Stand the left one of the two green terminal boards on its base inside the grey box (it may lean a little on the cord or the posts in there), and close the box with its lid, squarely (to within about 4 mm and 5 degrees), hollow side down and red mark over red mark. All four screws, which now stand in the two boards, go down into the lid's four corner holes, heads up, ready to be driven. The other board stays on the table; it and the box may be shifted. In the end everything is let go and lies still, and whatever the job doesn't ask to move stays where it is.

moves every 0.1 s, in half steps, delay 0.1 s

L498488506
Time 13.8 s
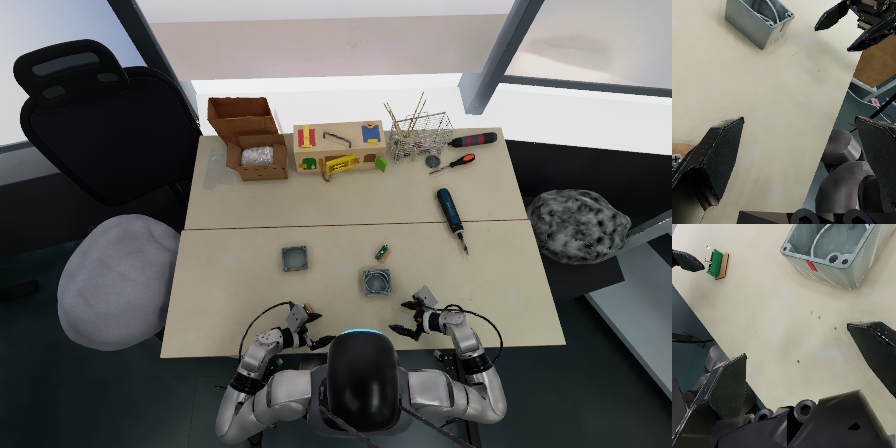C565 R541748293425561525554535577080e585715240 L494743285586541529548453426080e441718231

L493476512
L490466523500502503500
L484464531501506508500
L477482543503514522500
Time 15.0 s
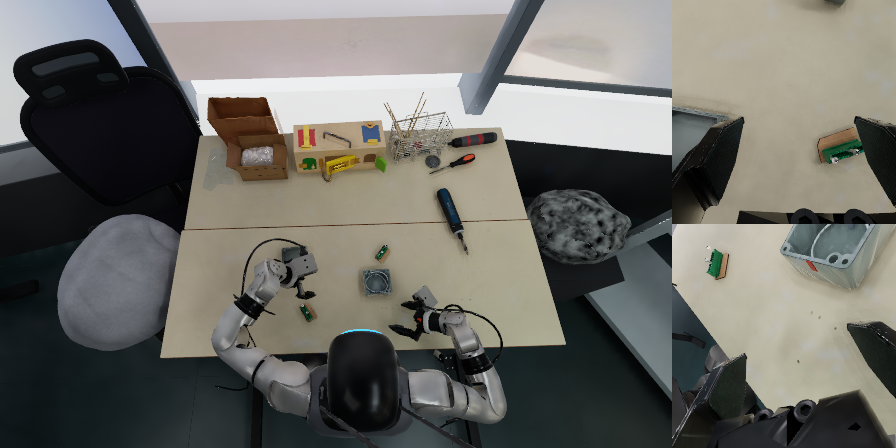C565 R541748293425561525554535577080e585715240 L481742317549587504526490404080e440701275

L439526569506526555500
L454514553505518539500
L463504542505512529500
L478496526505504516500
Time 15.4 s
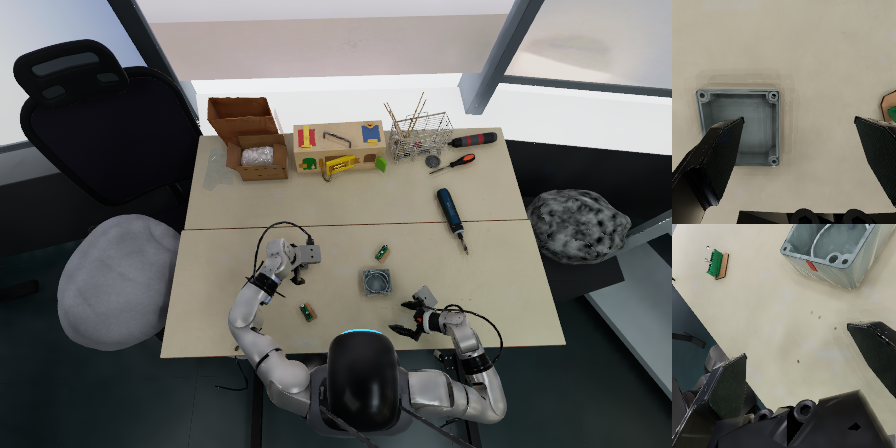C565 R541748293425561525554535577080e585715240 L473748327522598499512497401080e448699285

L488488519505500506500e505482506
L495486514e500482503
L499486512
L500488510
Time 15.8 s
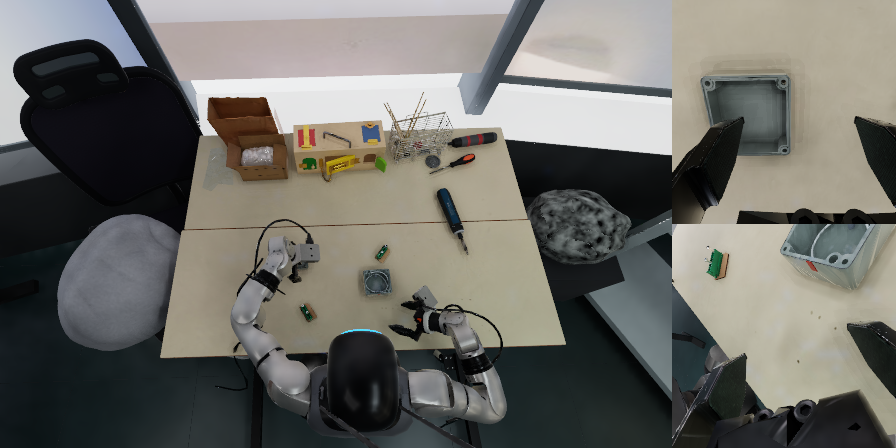C565 R541748293425561525554535577080e585715240 L471749328516599499510497401080e449697286

L500484513506498499500
L499486512
L499490507
L499496504
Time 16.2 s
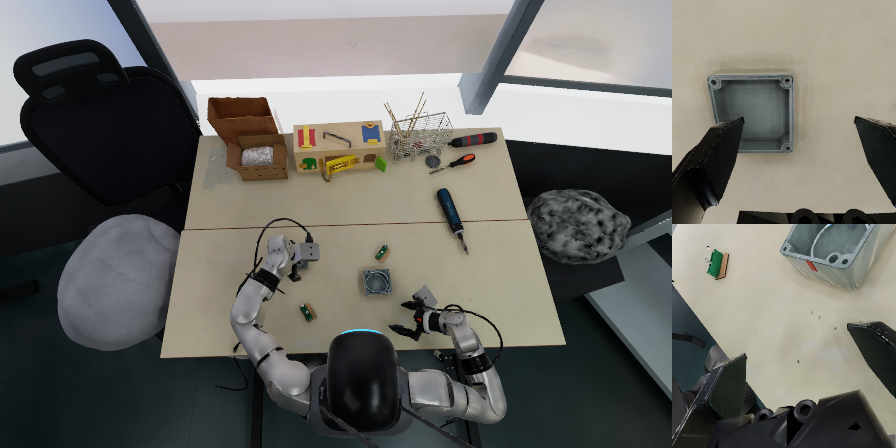C565 R541748293425561525554535577080e585715240 L471747329516599500510499401080e450697286

hold
hold
hold
hold
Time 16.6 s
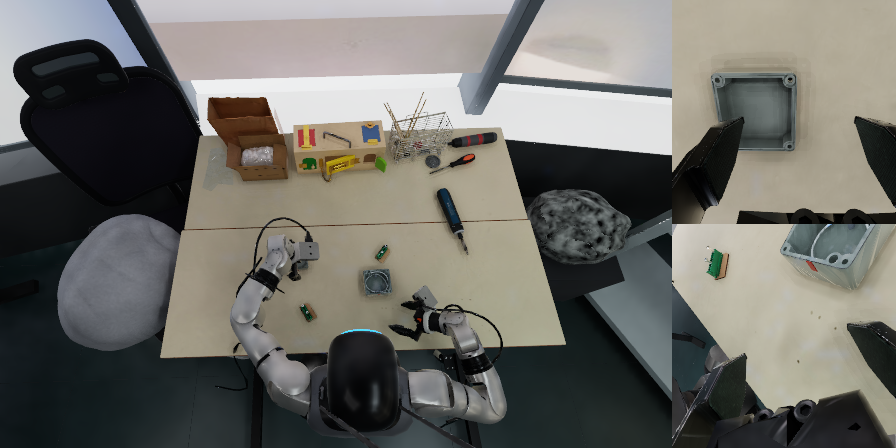C565 R541748293425561525554535577080e585715240 L471747329516599501511499401080e450696286

L500514500500502500460
L499528502500502500460
L497544500500500500461
L496552499499500502480
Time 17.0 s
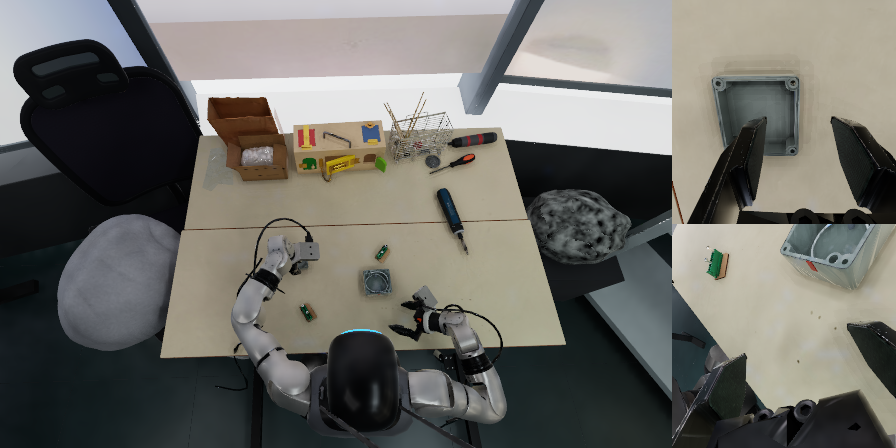C565 R541748293425561525554535577080e585715240 L471749330517599502510500401040e450698287

L494550498499502502492
L494544498
L492530497
L495516496
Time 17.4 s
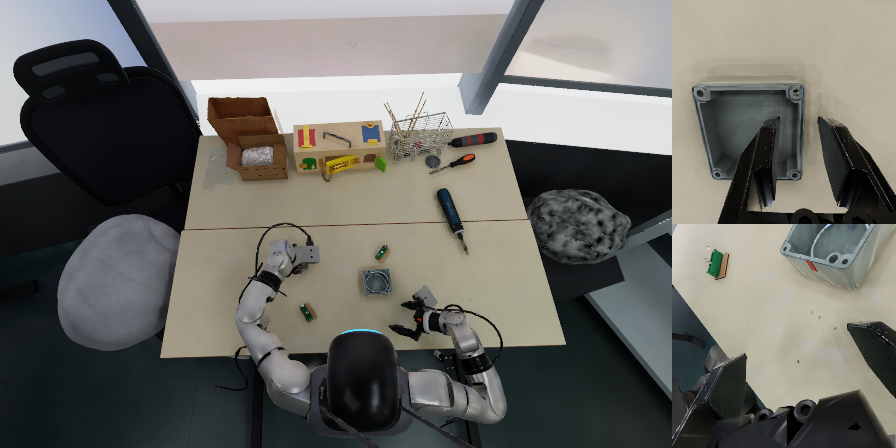C565 R541748293425561525554535577080e585715240 L471756330518598502510500401027e451701287

L494510495
L496510495
L496510495
L495508494
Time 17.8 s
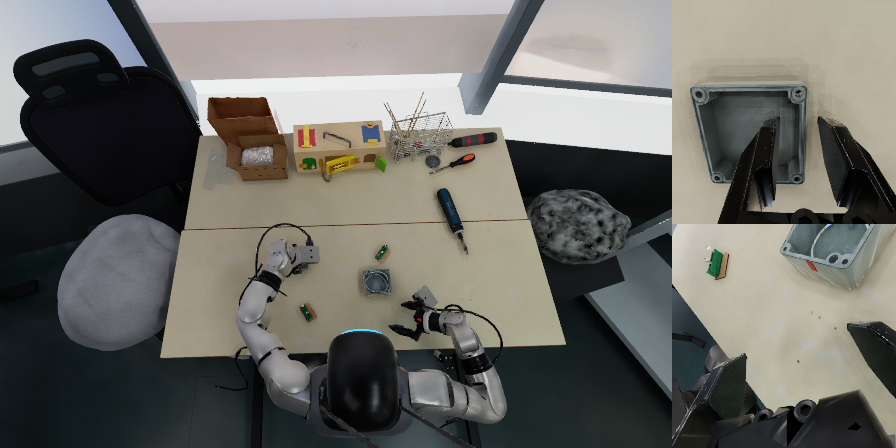C565 R541748293425561525554535577080e585715240 L471757330518598502510500400027e452702287

L496506495
L498504496
hold
hold
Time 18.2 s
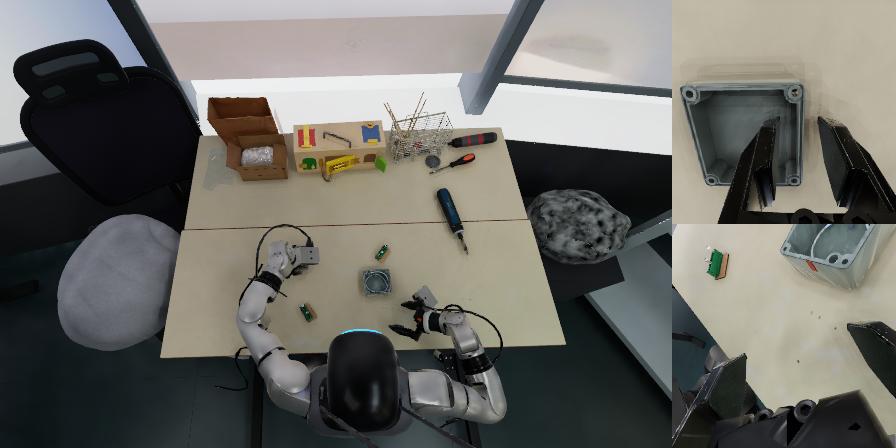C565 R541748293425561525554535577080e585715240 L471758330517599501509499400027e452702287

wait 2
L500500500500500500473
L500500500500500500473
L500500500500500500488
hold
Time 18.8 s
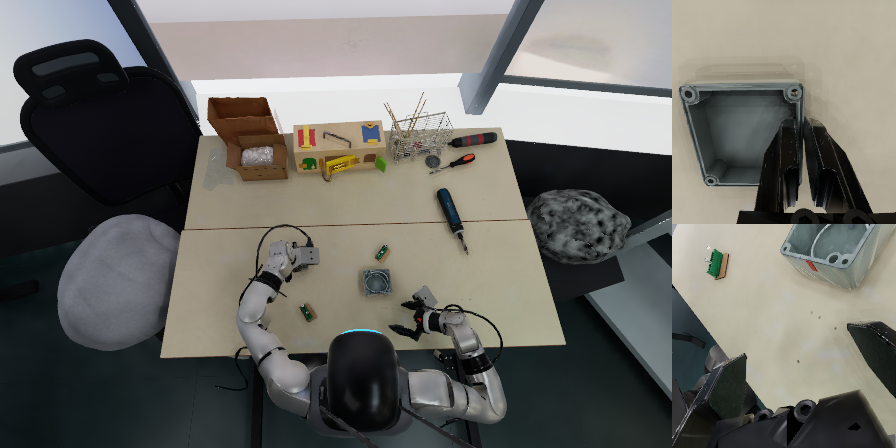C565 R541748293425561525554535577080e585715240 L471758330517599501509499400005e452702287

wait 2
R500486500 L500484500
R500474500 L500468500
R496450502502498504500 L508442496502500491496
R495434506507496508500 L519424495502500481496
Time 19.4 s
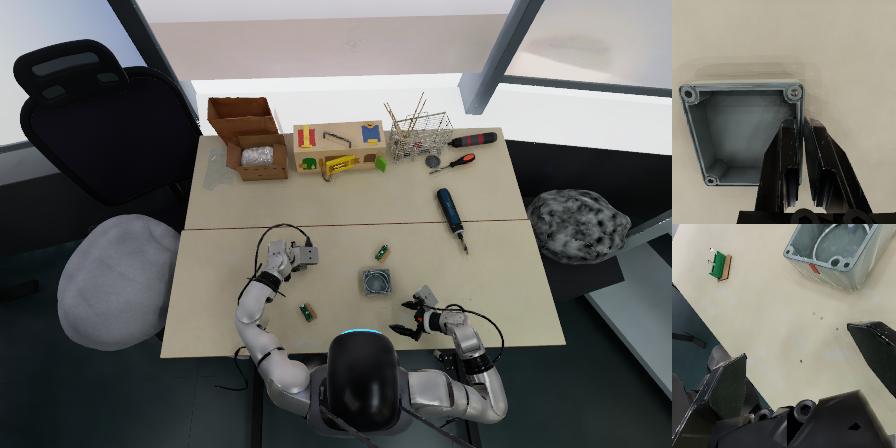C565 R541744293424560525554536577080e585715241 L469754329516599501509499400005e449700285

R487436510514492518500 L542422482503502460496
R481446515521488529500 L563426471504504440496
R471450528532484547500 L583422455505506418496
R466448537540480556500 L598410449508508405496
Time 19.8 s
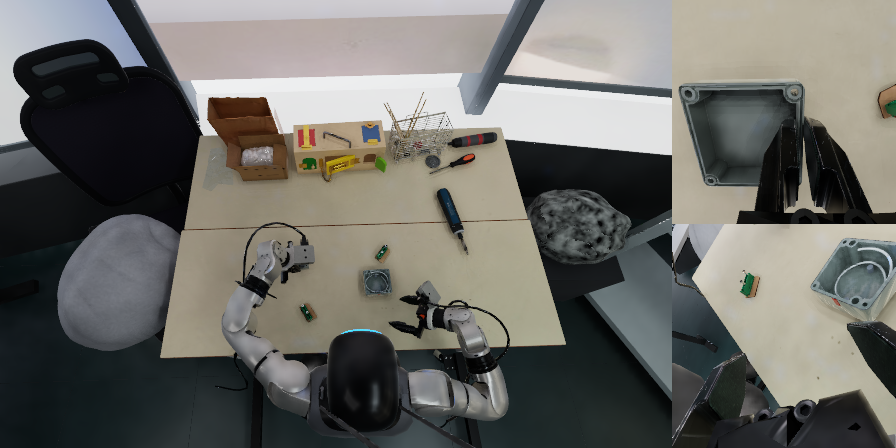C565 R538735295415547525544535582080e585715242 L474745325538593501510497401005e444698281

R464450540545476563500 L603398448510508396496
R461450538547474564500 L603388448512508393496
R463454535545476560500 L598384449513506391496
R466458531543476556500 L592380450515504393496
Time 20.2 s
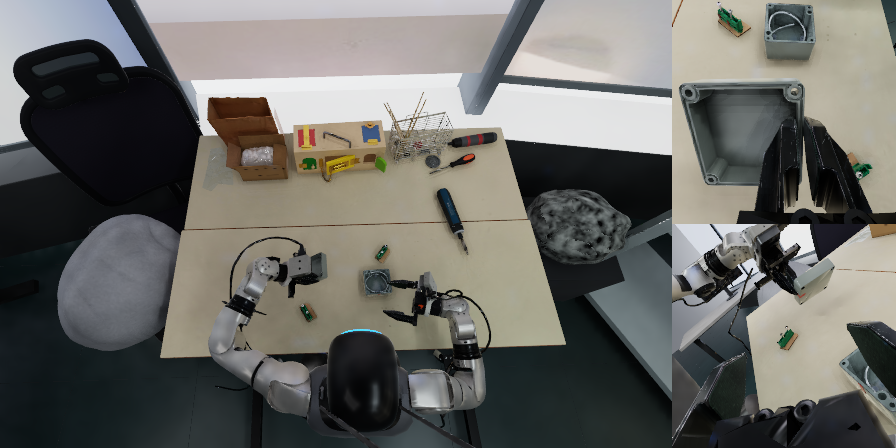C565 R531724303402503520520523595080e577724249 L489733314582557500505493400005e437703271

R472466526536480548500 L588380452515504395496
R477474520529482540500 L582382450514504397496
R473480512519488527500e482500539 L564398456511502410496
R468480508515490519500e491494531 L549414462510500425496
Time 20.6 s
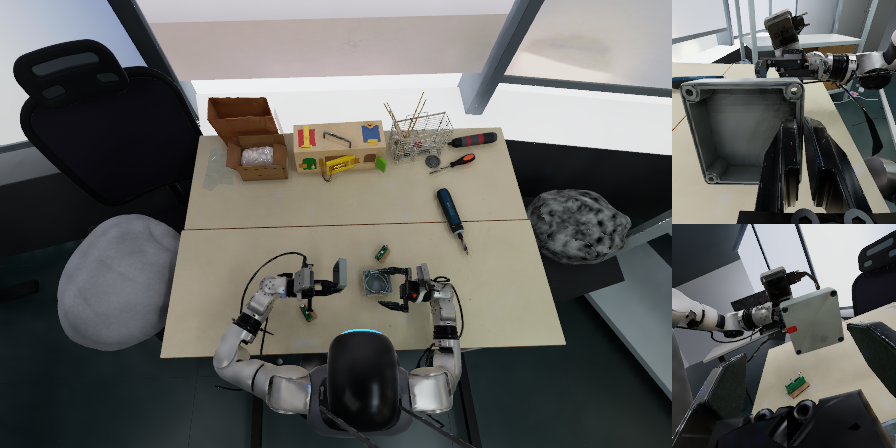C565 R526718308404472506505506600080e568730258 L505717304600500500500496400005e438713263

R468480503509494512500 L532436472508500448496
R468482503504496508500 L522454479505500461496
R477488497 L510474487502502478496
R485488496 L503484492500502487496
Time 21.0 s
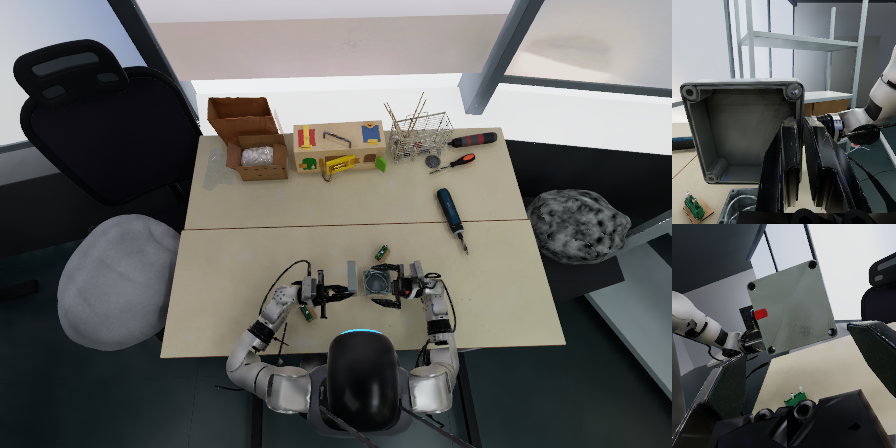C565 R521716308406465502502502600080e567729261 L511707300595469500500500400005e443721261

R492490497 L499490494
R494492498 L501490496
R494492498 L501490496
R494492498 L500492497
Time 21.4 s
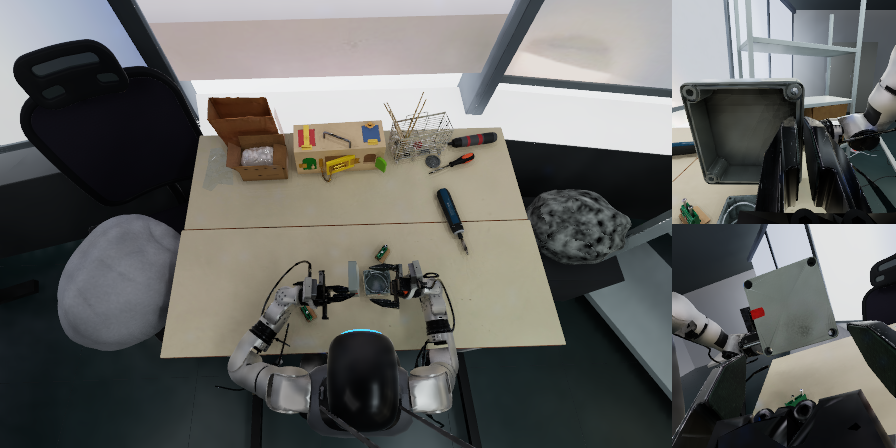C565 R521716308406465502502502600080e567729262 L511707300595469500499500400005e443722261

R495494496 L500492497
R497496498 L500496497
hold
hold
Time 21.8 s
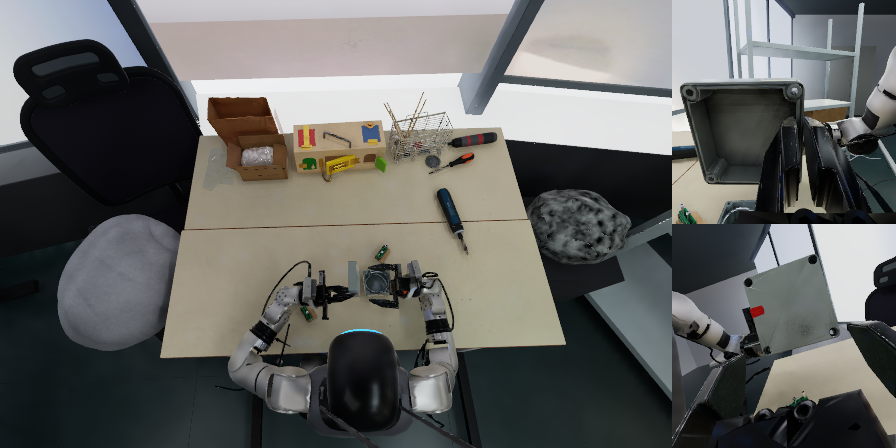C565 R520715308406465501500501600080e567729262 L511706299594467499499500400005e443722261

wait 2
R490494503499502502500
R478490506499502504500
R469488504
R470490502
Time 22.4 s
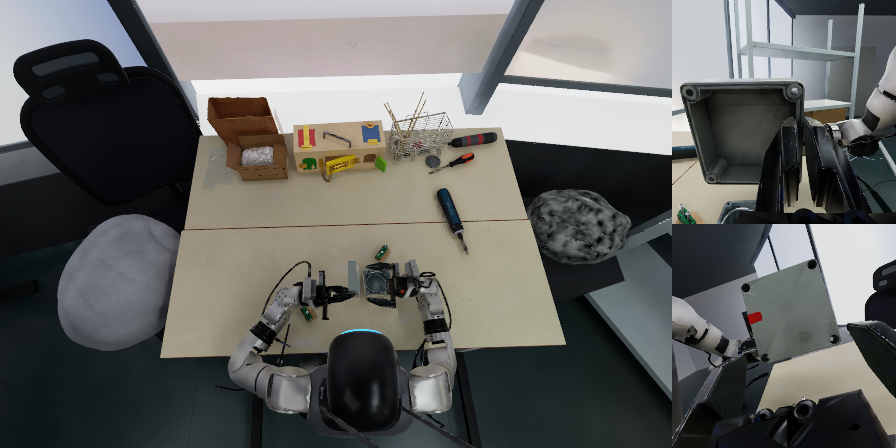C565 R518713309407463502501501600080e566730262 L511706299594467499499500400005e443722261

R477496500
R480498500
R482498501e508496503
R480498500e508494503
